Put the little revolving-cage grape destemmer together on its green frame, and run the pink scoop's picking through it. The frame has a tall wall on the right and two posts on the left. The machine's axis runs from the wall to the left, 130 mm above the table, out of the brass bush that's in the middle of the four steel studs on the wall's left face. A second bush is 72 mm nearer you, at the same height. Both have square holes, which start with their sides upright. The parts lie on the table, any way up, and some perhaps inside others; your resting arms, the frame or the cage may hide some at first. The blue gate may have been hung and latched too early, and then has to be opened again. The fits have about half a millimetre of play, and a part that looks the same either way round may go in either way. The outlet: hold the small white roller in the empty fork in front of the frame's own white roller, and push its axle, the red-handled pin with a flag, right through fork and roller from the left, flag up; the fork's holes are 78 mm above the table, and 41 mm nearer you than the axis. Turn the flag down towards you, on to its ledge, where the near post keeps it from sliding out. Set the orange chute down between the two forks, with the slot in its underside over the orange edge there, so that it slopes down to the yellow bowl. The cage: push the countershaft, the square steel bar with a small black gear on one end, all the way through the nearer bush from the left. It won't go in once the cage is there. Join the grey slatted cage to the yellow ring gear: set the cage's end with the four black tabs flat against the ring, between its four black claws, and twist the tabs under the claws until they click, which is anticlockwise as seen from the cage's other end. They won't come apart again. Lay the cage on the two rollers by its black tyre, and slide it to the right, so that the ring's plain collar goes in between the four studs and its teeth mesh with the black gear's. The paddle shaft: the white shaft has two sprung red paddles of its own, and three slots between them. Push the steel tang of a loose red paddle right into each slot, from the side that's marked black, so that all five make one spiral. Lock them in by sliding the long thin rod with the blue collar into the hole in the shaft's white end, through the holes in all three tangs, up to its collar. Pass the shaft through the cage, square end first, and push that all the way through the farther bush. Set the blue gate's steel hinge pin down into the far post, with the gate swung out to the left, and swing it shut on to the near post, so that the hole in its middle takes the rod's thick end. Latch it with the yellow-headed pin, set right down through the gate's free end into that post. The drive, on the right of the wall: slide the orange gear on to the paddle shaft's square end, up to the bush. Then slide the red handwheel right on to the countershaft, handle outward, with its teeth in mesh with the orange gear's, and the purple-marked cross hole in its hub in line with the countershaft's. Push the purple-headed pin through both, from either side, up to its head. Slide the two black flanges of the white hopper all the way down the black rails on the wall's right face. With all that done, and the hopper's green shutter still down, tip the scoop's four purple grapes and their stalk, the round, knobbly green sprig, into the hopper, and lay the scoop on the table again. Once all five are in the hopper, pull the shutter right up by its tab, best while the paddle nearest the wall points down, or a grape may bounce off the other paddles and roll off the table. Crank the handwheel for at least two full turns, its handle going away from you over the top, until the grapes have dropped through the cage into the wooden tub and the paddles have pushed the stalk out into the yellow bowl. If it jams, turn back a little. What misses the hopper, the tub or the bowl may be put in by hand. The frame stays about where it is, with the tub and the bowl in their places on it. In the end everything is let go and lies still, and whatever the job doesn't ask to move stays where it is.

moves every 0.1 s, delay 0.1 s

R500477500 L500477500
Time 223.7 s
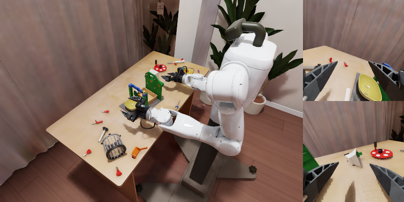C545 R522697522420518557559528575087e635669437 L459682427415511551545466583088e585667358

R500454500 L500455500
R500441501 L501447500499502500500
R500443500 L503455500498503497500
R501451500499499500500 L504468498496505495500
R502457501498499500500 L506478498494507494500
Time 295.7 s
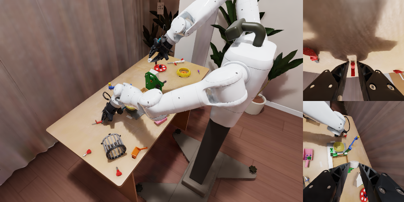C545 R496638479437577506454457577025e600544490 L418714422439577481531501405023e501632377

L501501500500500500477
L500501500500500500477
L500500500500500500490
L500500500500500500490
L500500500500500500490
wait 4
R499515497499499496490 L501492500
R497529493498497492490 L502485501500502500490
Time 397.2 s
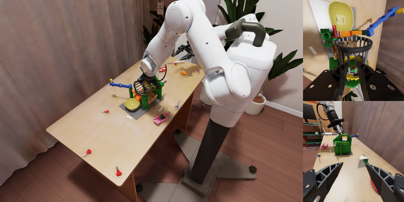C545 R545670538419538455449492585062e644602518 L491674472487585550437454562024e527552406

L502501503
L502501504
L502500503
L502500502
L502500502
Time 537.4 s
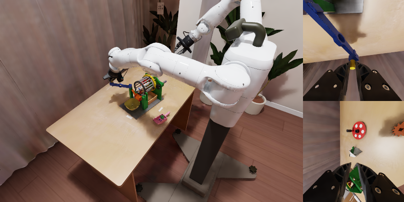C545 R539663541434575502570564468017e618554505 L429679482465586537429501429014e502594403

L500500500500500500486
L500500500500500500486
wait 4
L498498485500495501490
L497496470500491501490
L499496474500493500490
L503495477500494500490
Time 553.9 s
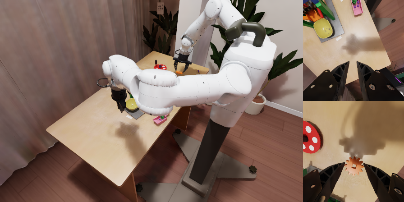C545 R552703541486599494593511465053e590576510 L456668402493600501544504410022e502580338

R476489478486502511490
R475489478486502511490
R476490476485503512490
R477490477485503512490
R477490477485503511490
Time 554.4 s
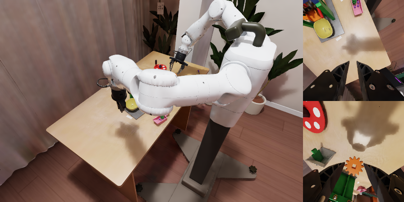C545 R539697529464588469588520457053e596580514 L456668402493600501544504410022e502580338

R476490477485502511490
R477490477485502511490
R477491477485503511490
R477491476485503512490
R477491476485502512490e511528507
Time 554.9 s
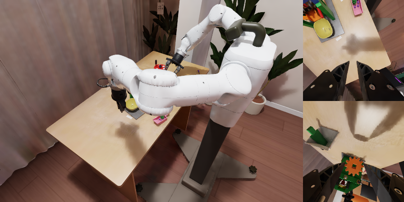C545 R526692516446567449581525447053e599589517 L456668402493600501544504410022e502580338

R477491477485502511490e511530506
R476489478484503512490
R478490478485502511490
R487496486491501506490
R489497487493501505490e507518501
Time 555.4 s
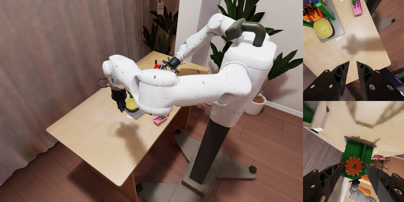C545 R515686504433539437574524437053e601602519 L456668402493600501544504410022e502580338

R488495487493501506490e509521501
R489495489493502505490
R491496492494501504490
R494497494496500503490
R495499494e505511500
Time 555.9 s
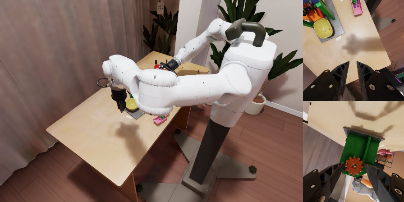C545 R510684500429527435571523433053e602609519 L456668402493600501544504410022e502580338

R495500494e508510500
R494498495498501501490
R494499494
R494500494
R495500494
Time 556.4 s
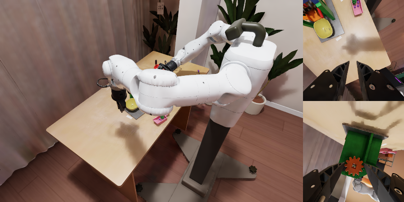C545 R507684497429525435570523432053e604612519 L456668402493600501544504410022e502580338

R498500497e505506500
Re506506500
hold
hold
hold
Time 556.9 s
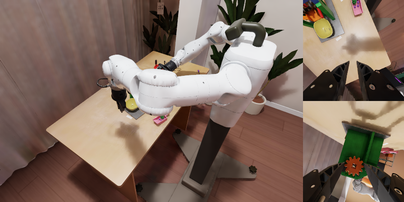C545 R507684496429525434570523433053e604614519 L456668402493600501544504410022e502580338

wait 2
R499499499
R498500499
R497500499
R497500499
R497500497e505506500
R496500496e505507500
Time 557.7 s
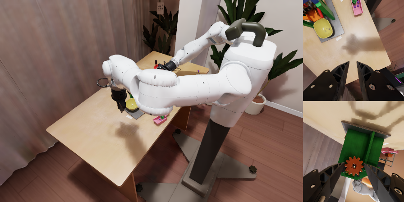C545 R506684495429526434571523433053e604614518 L456668402493600501544504410022e502580338

R495499496
R495500495
R495500494
R495500494
R496500496
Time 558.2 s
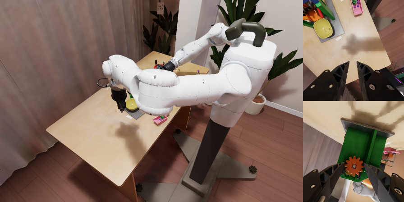C545 R504684494429525435570523432053e605616518 L456668402493600501544504410022e502580338

R497500497e502504500
R500500500
hold
hold
hold
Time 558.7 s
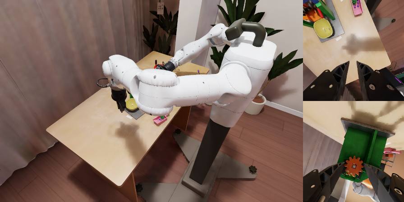C545 R504684494429525434570523433053e605617518 L456668402493600501544504410022e502580338

R498500498
R497500497
R497500497
R497500497
R500500500
hold
hold
hold
hold
R500500500
R501499500500499501490
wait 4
R498500499
R497500497
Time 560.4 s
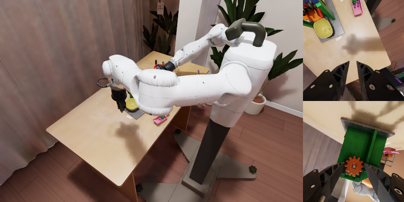C545 R504684494429525434571523433053e605617518 L456668402493600501544504410022e502580338

R497500497
R500500500
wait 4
R498500498
R497500497
R497500497
R500500500
hold
hold
hold
R500500500500500500523
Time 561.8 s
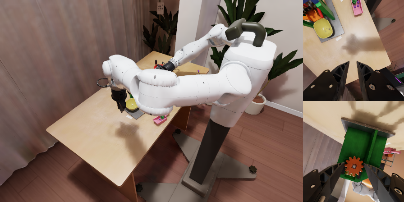C545 R504684494429525434571523433053e605617518 L456668402493600501544504410022e502580338

R500500500500500500523
R508497507500500500518
R516495515
R521494525500502499500
R522494529500504498500
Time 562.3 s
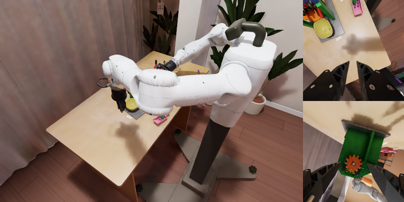C545 R507682497430525433571523433074e608616519 L456668402493600501544504410022e502580338

R515496521500504498500e521500503
R508502521500508494500e520500502
R504505525499513492500
R506507530500515490500
R506508530500514489500
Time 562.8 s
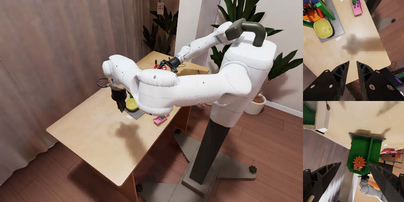C545 R512683510423532445562516423074e617614520 L456668402493600501544504410022e502580338

R505507530499515490500
R505507530499515490500
R506508529499515490500
R505507530500515490500
R506507529499515490500
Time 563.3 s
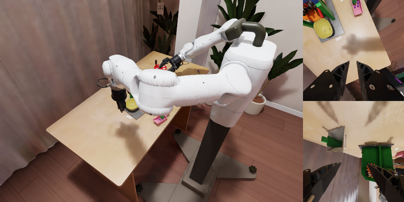C545 R514688525418547466540504408074e624610521 L456668402493600501544504410022e502580338

R505506530499515490500
R506508530499515489500
R505507530500515490500
R505507529500515490500
R505507529499515490500
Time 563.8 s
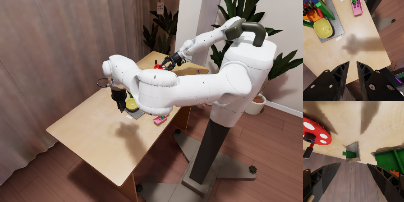C545 R516692541423562488513498401074e626608521 L456668402493600501544504410022e502580338

R505507529499515490500
R504506530500515490500
R503505529500514490500
R503506529499514490500
R502505528500514491500e489505500
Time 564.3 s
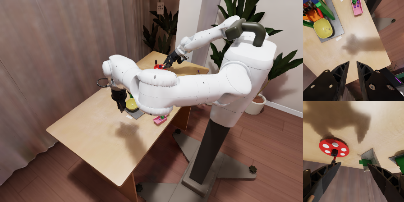C545 R519696556436576507485496401074e623607521 L456668402493600501544504410022e502580338

R502504524500512492500e490506499
R502504517499509494500
R502503510500505497500
R502502509500504497500
R503503510500505496500
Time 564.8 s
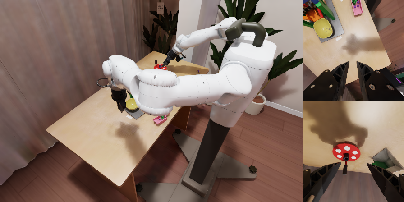C545 R520699565447583516468498405074e617608521 L456668402493600501544504410022e502580338

R501502510500505497500
R501502508500504497500
R502502508500504497500
R502502508500504498500
R502502508500504497500
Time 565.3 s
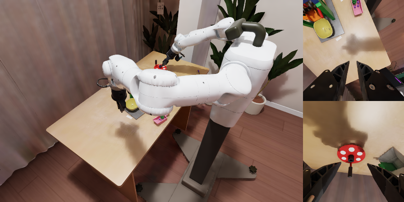C545 R520700569452586520461499408074e614609521 L456668402493600501544504410022e502580338

R502502506500502498500
R500500503
R502500502
hold
hold
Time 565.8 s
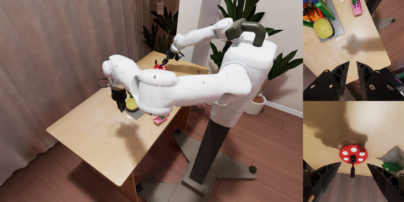C545 R521700570454587521459500409074e612609521 L456668402493600501544504410022e502580338

R501500501
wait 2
R499504502500500500460
R496509503500500499460
R495512502500500499473
R494512501500500499492
R495513502
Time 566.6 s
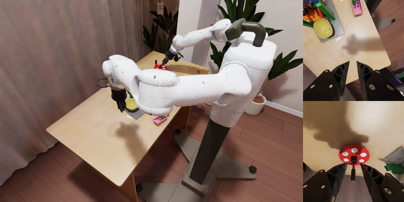C545 R519703572455587521458500409035e609611520 L456668402493600501544504410022e502580338

R493513502
R495510501
R496508501
R496507501
R497508500
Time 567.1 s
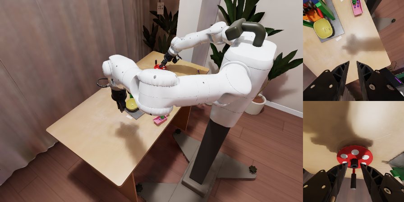C545 R517708573455587521458501409034e604614518 L456668402493600501544504410022e502580338

R497508500
R496508501
R496506500
R498503499
hold
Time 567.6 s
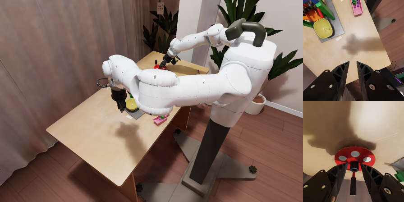C545 R515711574455587521458501409034e600617517 L456668402493600501544504410022e502580338

hold
hold
R500501499499500500466
R500501500499500500466
R500501500500500500479
R500501499500500500479
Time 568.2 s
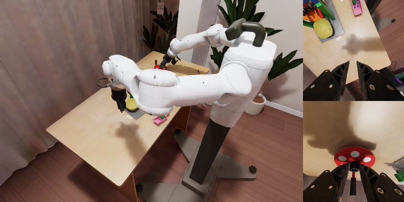C545 R515711574455587521458500409022e600617517 L456668402493600501544504410022e502580338

R500501499500500500479
hold
hold
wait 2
R501492498499500500490 L511500510503500497478
R501484497498501500490 L523500520506499494478
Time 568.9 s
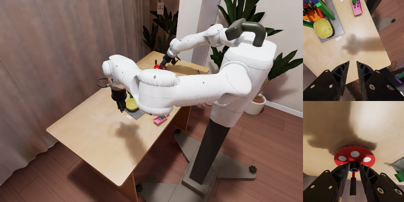C545 R515711573456587521458501409022e600616517 L457668403494600502544504410016e502580338

R500477500498502500490 L528499525507499493491
R498483501 L518499516504500495500
R499487496496504501490 L518500517504500495500
R502489490492507499490 L525500522506500494500
R500486489491507499490 L529499525507500493500
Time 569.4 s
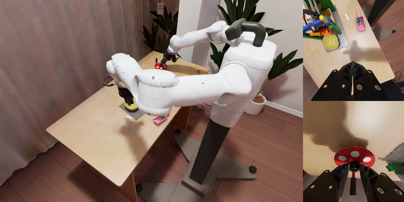C545 R517705571458589518454496411022e604613519 L468668413504599512547508412000e501581339

R498489494495504501490 L519499516504500495500
R499490494494505500490 L517501517505500496500
R502490490491508499490 L523502524508499494500
R499486488491508500490 L527503527508499493500
R499491493495505500490 L516503516504500496500
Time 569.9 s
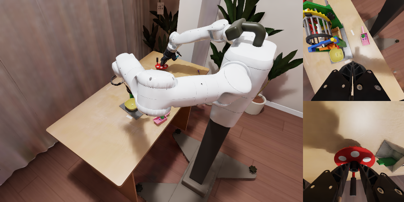C545 R518700564463592508442484420022e605610519 L480668426515596525550515415000e500583340

R500491493495505500490 L515505517505500497500e497511501
R501489489491507499490 L519507526509499496500e497514501
R500486487490508499490 L523509529511499494500
R500486489491509499490e501489501 L521511529511499495500
R501487487491508500490e501488502 L518514529511499496500
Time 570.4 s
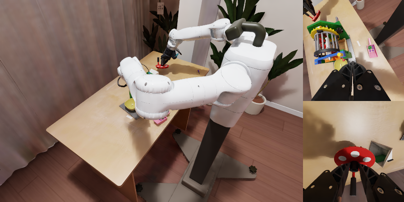C545 R518696558466594499432474431022e607609520 L488671438520589541553525419000e499587341

R502488489492508499490 L519515529511499496500
R501492495495505499490 L513510518507500498500
R500491494494504500490 L513510518507500498500
R500489490492507499490 L514511527510499497500
R500487488491508499490 L518515529511499496500
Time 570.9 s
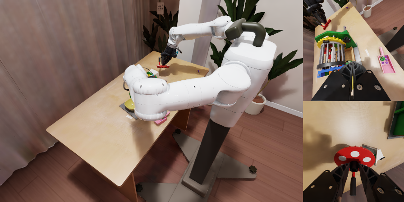C545 R520692552468594490424469443022e607606520 L495677451523579556556536426000e497593344

R499491493494505500490 L511510518507499498500e497516505
R500491493494506500490 L512510518506499498500e498517506
R501488489491508499490 L514511527510499497500
R501487488491508499490e502490501 L517514527510499497500
R502487486490510499490e503490501 L516510521505499498500
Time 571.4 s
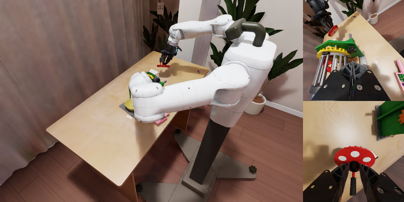C545 R521687545469593480417463459022e608603521 L501682464524568569560546434000e495600349

R503486483488512498490 L518504518
R503486481486512498490 L511499512
R502488480486512498490 L506499504
R503491480486513498490 L502500501
R503492479486512498490 L502500501
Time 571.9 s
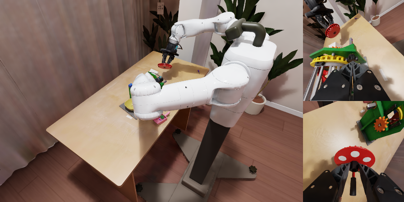C545 R523682535468588466409461485022e611601521 L505683469525567570560546435000e494602353

R504494479486512498490
R503495479486513498490
R504498478486512498490
R503499477486512498490
R504501477486513497490
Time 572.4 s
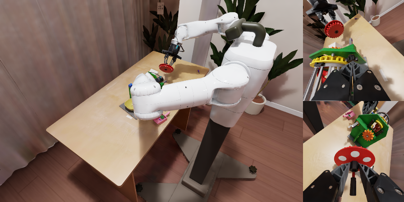C545 R525681523463579451407466515022e617602522 L505683469525567570560546435000e494602353

R503502476486512498490
R503503476485512498490
R504503477485513498490
R503503477486513498490e518511498
R504504477486513498490
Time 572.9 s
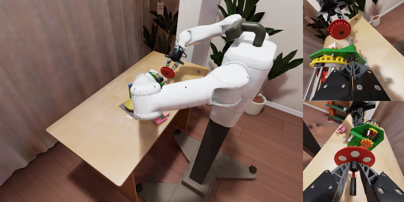C545 R527683509454566441413480546022e624605521 L506683469525567570560546435000e494602353

R503503476485513498490
R504504478486512497490
R502502487492507499490
R502502490494506499490
R500501489493508499490
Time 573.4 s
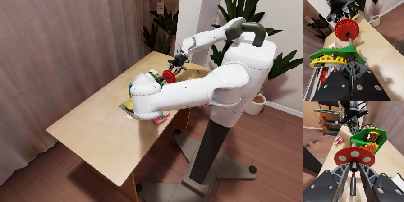C545 R529684499445555437422494563022e631608521 L506683469525567570560546435000e494602353

R502503488493507498490
R502502492494505499490
R498501495497503500490
R496500496
R494499496499501500490
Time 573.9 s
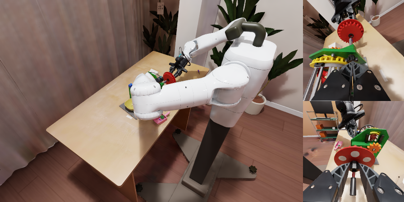C545 R529685494442551437427501568022e633609520 L506683469525567570560546435000e494602353

R494499496
R493500496499502500490
R495500498
R497499499
R498499502
